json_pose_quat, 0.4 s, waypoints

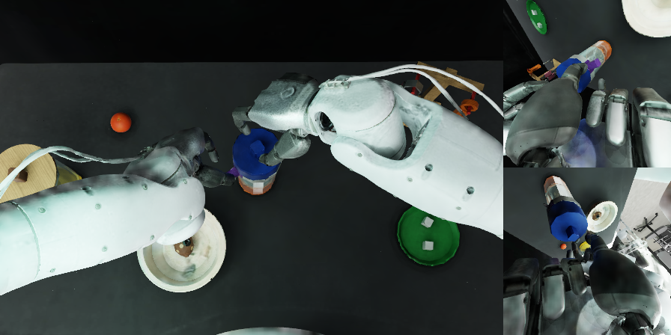R 458 0 250, -13 23 -96, -88 -48 1, 41, tips -56 -66 200, -52 -117 200, -26 -72 102, -8 -80 92, 10 -87 83. L 433 66 186, -12 -41 -90, 79 51 -34, 37, tips -47 74 194, -46 121 194, -23 77 100, -6 82 91, 13 89 80. Camera 243 18 951, 24 -1 -97, -3 -100 0
{"right": {"position": [0.458, 0.000, 0.250], "rotation": [0.064, -0.851, 0.507, 0.116], "gripper": 0.041, "thumb": [-0.056, -0.066, 0.200], "index": [-0.052, -0.117, 0.200], "middle": [-0.026, -0.072, 0.102], "ring": [-0.008, -0.080, 0.092], "little": [0.010, -0.087, 0.083]}, "left": {"position": [0.433, 0.066, 0.186], "rotation": [0.039, 0.443, 0.869, -0.217], "gripper": 0.037, "thumb": [-0.047, 0.074, 0.194], "index": [-0.046, 0.121, 0.194], "middle": [-0.023, 0.077, 0.100], "ring": [-0.006, 0.082, 0.091], "little": [0.013, 0.089, 0.080]}}

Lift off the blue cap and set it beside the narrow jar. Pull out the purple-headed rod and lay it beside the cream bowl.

{"right": {"position": [0.459, 0.000, 0.215], "rotation": [0.063, -0.853, 0.504, 0.116], "gripper": 0.044, "index": [-0.052, -0.116, 0.200]}, "left": {"position": [0.427, 0.050, 0.153], "rotation": [0.042, 0.433, 0.874, -0.218], "gripper": 0.036, "index": [-0.046, 0.122, 0.194]}}
